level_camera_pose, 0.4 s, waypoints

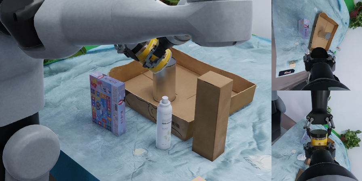R 41 524 1123, -33 66 68, 41 -54 73, 84. L 23 503 1117, 57 78 25, 42 -54 73, 84. Camera 809, 0 50 87, 100 0 0
R510631531467566568541446573084 L506626529557578525542446573084

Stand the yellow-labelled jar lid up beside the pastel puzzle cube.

R510632530467566568541446573043 L506626529557578525541446573102
